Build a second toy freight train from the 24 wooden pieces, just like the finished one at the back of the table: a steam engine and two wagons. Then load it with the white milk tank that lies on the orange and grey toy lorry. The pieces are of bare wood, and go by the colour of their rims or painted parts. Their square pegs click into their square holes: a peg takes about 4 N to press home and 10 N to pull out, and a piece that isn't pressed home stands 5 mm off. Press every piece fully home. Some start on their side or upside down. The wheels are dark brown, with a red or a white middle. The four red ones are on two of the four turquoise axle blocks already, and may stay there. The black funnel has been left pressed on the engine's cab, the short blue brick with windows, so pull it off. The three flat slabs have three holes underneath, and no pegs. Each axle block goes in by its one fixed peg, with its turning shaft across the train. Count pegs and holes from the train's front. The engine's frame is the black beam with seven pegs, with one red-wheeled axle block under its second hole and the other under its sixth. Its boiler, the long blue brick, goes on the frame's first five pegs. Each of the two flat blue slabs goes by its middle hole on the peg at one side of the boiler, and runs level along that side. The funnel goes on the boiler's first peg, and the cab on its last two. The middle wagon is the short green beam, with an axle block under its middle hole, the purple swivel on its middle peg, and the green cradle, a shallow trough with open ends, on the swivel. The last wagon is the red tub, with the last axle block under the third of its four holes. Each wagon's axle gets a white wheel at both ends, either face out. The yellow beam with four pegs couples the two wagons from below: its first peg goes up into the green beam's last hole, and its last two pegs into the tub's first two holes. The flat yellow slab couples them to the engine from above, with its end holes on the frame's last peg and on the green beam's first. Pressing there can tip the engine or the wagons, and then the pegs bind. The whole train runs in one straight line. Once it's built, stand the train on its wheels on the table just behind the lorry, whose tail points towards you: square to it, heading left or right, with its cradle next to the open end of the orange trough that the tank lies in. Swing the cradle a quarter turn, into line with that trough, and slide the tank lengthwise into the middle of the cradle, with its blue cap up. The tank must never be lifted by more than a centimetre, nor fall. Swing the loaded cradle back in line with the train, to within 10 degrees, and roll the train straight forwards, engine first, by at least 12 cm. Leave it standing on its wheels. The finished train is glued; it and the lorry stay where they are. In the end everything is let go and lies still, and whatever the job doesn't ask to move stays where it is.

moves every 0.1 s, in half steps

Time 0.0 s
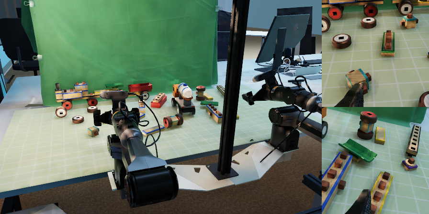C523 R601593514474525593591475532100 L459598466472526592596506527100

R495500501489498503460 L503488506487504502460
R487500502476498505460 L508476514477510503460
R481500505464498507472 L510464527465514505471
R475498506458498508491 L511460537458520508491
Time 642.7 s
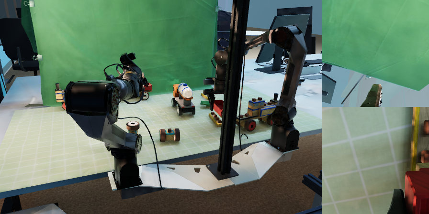C523 R564612513497600500599503512052 L478557490505485599460409488072

R511530509501500494490 L495480497509500496500
R508532507 L495480497509500496500
R507532508 L495480497507500495500
R504528509 L495482497507498495500
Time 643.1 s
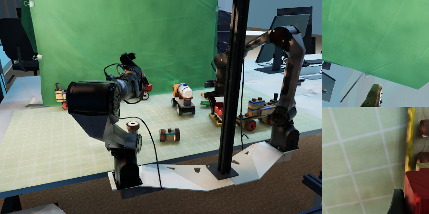C523 R566615513499600499599501512052 L478556490505485599460409488072

R504526509 L495484497506498497500
R502528508 L493484496506498497500
R503526506 L493482496507498495500
R503520506 L495482497507498495500
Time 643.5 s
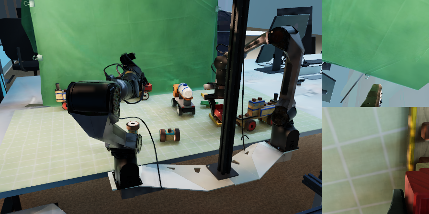C523 R566618513499600499599501512052 L478556490505485599460409488072

R503514506 L495482497506498497500
R503512506 L493482496506498497500
R503512506 L495482497507498495500
R503512506 L493482496507498495500
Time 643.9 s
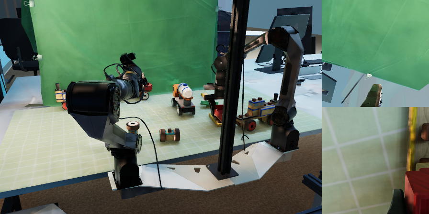C523 R566618513499600499599501512052 L478557490505485599460409489072

R501510505 L493480496507498495500
R502506504 L493480496507498495500
L495482497507498495500
L495482497507498495500
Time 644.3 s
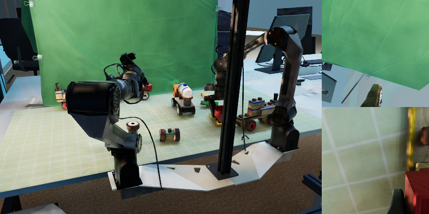C523 R566619514499600499599501512052 L478557490505485599460409489072

L493480496507498495500
L493480496507498495500
L495480497509498496500
L495480497507498495500
R500504500 L493480496507498495500
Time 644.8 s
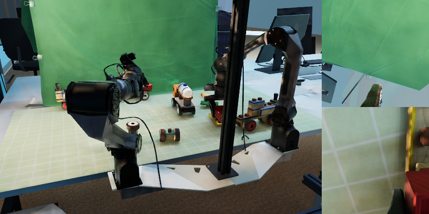C523 R566619514500600500599500512052 L478557490505486599460409489072

R500506500 L493480496507498495500
R499508497 L495480497507498495500
R498508496 L495480497507498495500
R498508496 L495480497509498496500
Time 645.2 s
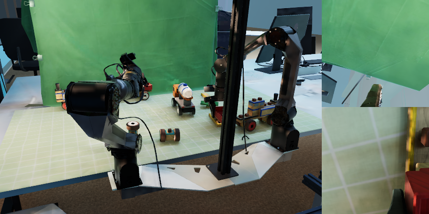C523 R566620514500600500599500512052 L478557490505486599460409489072

R497508498 L495480497509498496500
R497506498 L495480497509498496500
R498504499 L495480497507498495500
L493480496509498496500
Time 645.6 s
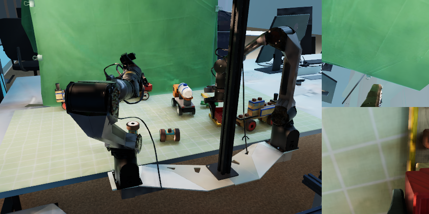C523 R566622514500600500599500512052 L478557490505486599460409489072

L493480496509498496500
L493480496508498493500
R498500496 L495480497507498495500
L493480496509498496500
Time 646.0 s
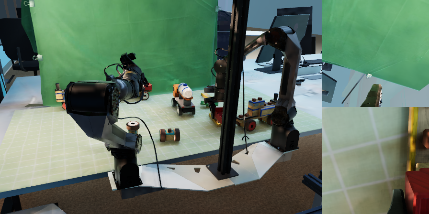C523 R566622514500600500599500512052 L478557490505486599460409489072

L493480496509498496500
L493480496507498495500
L495480497509498496500
L493480496509498496500
L493480496509498496500
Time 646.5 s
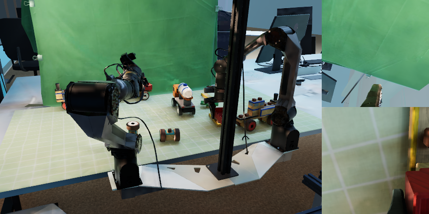C523 R566622514500600500599500512052 L479557490505486599460409489072

L493480496509498496500
L493480496509498496500
L493480496509498496500
R500502500 L493480496507498495500
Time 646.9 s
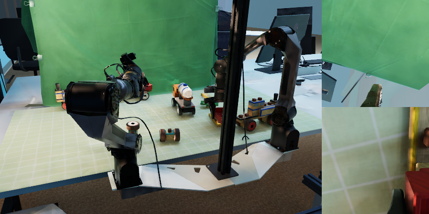C523 R566622514500600500599500512052 L479557490505485599460409489072

R500506500 L493480496507498495500
R500508500 L493482496509498496500
R501510498 L493482496509498496500
R504510498 L493480496509498496500
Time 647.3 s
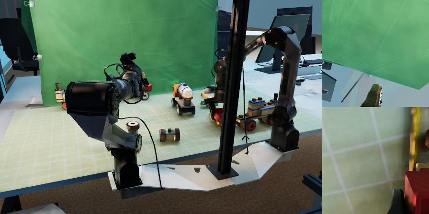C523 R566623514499600500599501512052 L479557490506485599460409489072

R504508498 L493482496507498495500
R502506497 L493482496507498495500
R501504498 L493482496509498496500
L493482496509498496500
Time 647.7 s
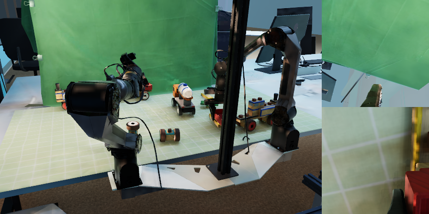C523 R566623513499600500599501512052 L479557490506485599460409489072

L493482496509498496500
L493482496507498495500
L493482496507498495500
L493482496509498496500
L493482496509498496500
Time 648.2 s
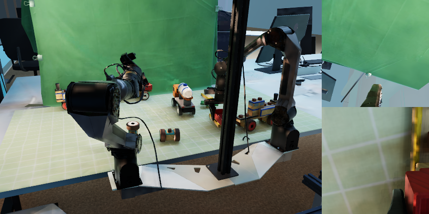C523 R566623513499600500599501512052 L479557490506485599459409489072

L493482496509498496500
L493482496509498496500
L493482496507498495500
L493482496509498496500
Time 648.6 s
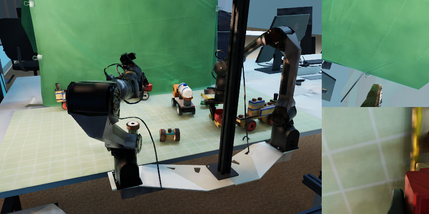C523 R566623513499600500599501512052 L479557490506485599459409489072

L493482496508498498500
R507510495498500496490 L493482496508498498500
R512518491496500495490 L493482496507498495500
R517526487492500493490 L495482497507498495500
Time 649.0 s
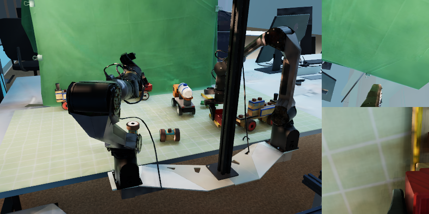C523 R566624513499600500599501512052 L478556490506485599460409489072

R522532483492500491490 L495482497507498495500
R525538477488498488490 L493482496507496495500
R528540472486496487490 L493482496507498495500
R527534474490496489490 L493482496509498496500
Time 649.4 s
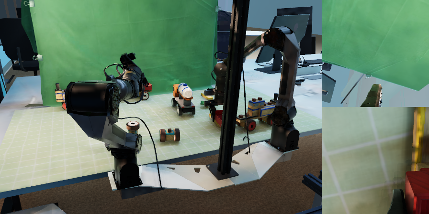C523 R567625513500600500599500512052 L478557490505486599460409489072

R524532475493494489490 L493480496509498496500
R524532475493500489490 L495480497509498496500
R524532475493506489490 L493482496508498498500
R525532477488506488490 L493482496508496498500
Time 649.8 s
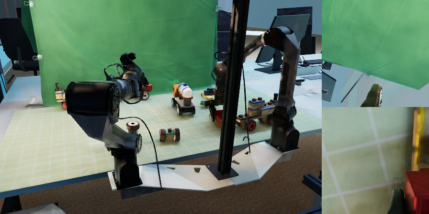C523 R567625513500600500599500512052 L479557490506485599460409489072

R525532480484506488490 L493482496509498496500
R524532479485502489490 L492482498509498496500
R522528478486500492490 L492480498507498495500
R514518487491498495490 L493482496507498495500
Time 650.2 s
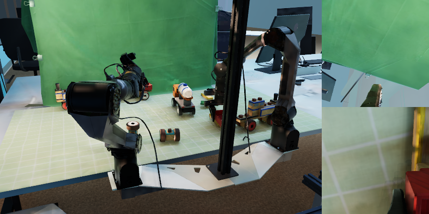C523 R567625513500600500599500512052 L479557490506485599459409489072

R506506494498496499490 L493482496509498496500
R501500498500500500490 L493482496508498498500
R497496501502502501490 L493482496507498495500
R497492501502500501490 L495482497507498495500
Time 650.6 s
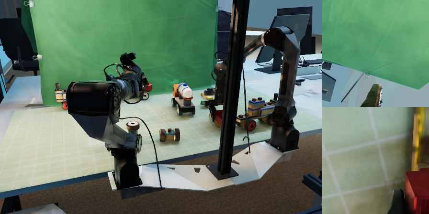C523 R567625513500600500599500512052 L478556490506485599460409489072

R500488500500498500490 L495482497507498495500
R500486500 L493482496508496498500
R500484500502500501490 L493482496509498496500
R499486502 L493482496509498496500
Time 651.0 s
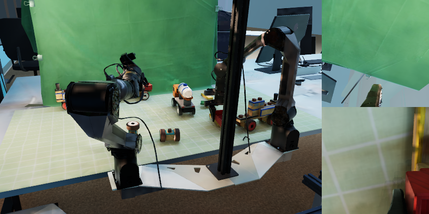C523 R567625513500600500599500512052 L478557490505485599460409489072

R499486502 L493480496507498495500
R499486502 L493482496507498495500
R499486502 L493482496508498498500
R499486502 L493482496509498496500
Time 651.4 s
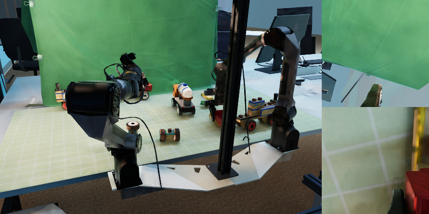C523 R567625513500600500599500512052 L478557490505485599460409489072

R499486502 L493482496507498495500
R499488502 L495482497507498495500
R496490502 L495482497507498495500
R496494502 L493482496508498498500
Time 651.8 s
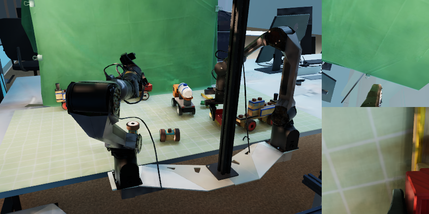C523 R567623513500600500599500512052 L478557490505485599460409489072

R496496502 L493482496509498496500
R498498503 L493482496507498495500
L493482496507498495500
L493482496507498495500
L495482497507498495500
L493482496507498495500
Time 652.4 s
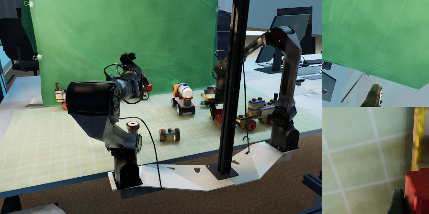C523 R567623513499600501599500512052 L478557490506485599460409489072

L493482496508498498500
L493482496509498496500
L495482497507498495500
L493482496507498495500
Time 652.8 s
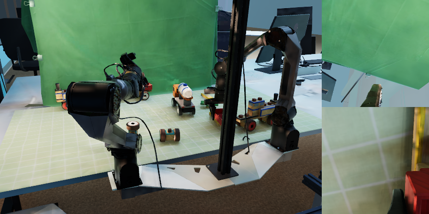C523 R566623513499600501599501512052 L478557490506485599460409489072

R500508500 L464474498509486496500
R498514499 L437468498509474496500
R498514499 L415460495511464497500
R501514498 L408458491511462497500
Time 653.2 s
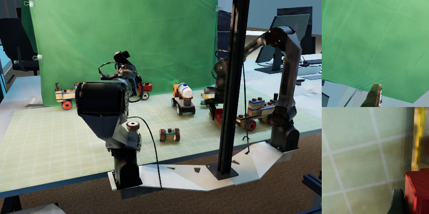C523 R566623513499600501599501512052 L470554490493484598462409483072

R502512497 L422462487511468497500
R502512497498500499522 L422462482511468497500
R504512498498500499522 L421460477513466498500
R504512498498500499515 L431462479512472500500
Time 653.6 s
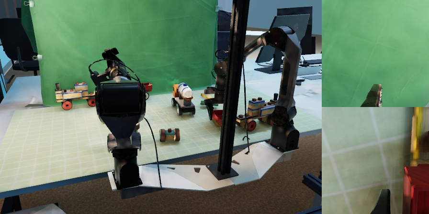C523 R566623514499600501599501512072 L457551488475482595466410474072

R502492497 L428462472512470500500
R502474497 L424460467510466499500
R502468497 L435464469510470499500
R503456495 L437462465511470502500
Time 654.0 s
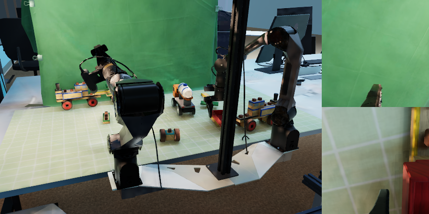C523 R566619514499600501599501512072 L446548485460481589471410468072

R503448495 L435464460512470500500
R503462495 L454468468511478502500
R503480495 L475474479509488501500
R479484497501486503506 L493478489509496501500
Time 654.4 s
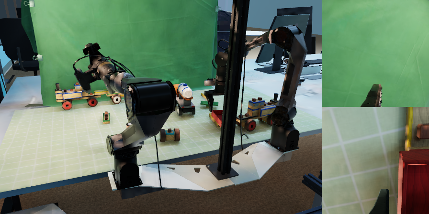C523 R566613514498600501599501513074 L440546481450480584475410464072

R454474499505474507506 L498480492509498501500
R433462496509462512500 L498480492509498501500
R424460491511458513500 L498480492509498501500
R445474491507468508500 L498480492509498501500
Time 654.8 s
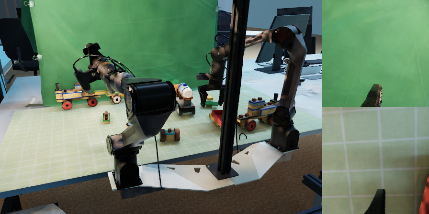C523 R556607514491599507595507531078 L439546481450480584475410464072

R445472487507468508500 L498480492509498501500
R441468482508464509500 L498480492509498501500
R449476484505470507500 L498480492509498501500
R447472480507468508500 L498480492509500501500
